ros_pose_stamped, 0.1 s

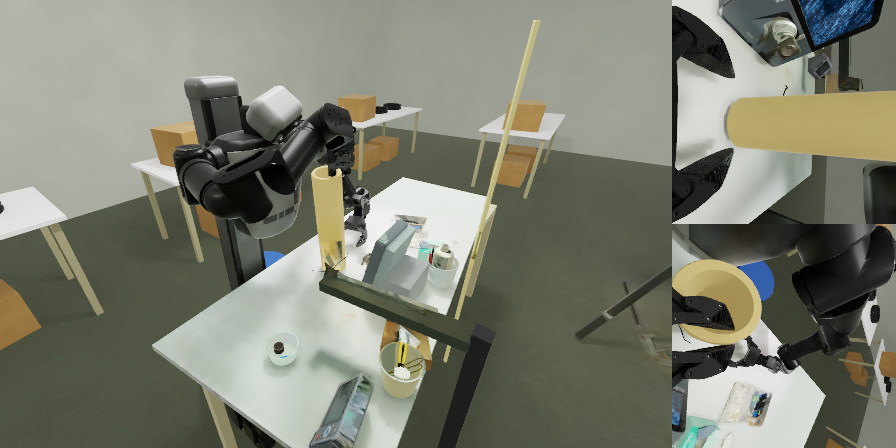R 187 189 440, -48 57 -67, 73 68 7, 19. L 139 298 66, 22 -91 -34, -97 -24 0, 92. Camera 806 -623 807, -54 69 -48, 79 61 -1
right_pose: {position: {x: 0.1869, y: 0.1888, z: 0.4404}, orientation: {x: -0.349, y: -0.843, z: -0.190, w: 0.362}}
right_gripper: {position: 0.0190}
left_pose: {position: {x: 0.1395, y: 0.2984, z: 0.0655}, orientation: {x: 0.643, y: -0.507, z: 0.452, w: 0.354}}
left_gripper: {position: 0.0924}

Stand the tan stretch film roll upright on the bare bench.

right_pose: {position: {x: 0.1872, y: 0.2015, z: 0.4373}, orientation: {x: -0.356, y: -0.842, z: -0.184, w: 0.361}}
right_gripper: {position: 0.0000}
left_pose: {position: {x: 0.1393, y: 0.2983, z: 0.0655}, orientation: {x: 0.643, y: -0.507, z: 0.452, w: 0.354}}
left_gripper: {position: 0.0923}
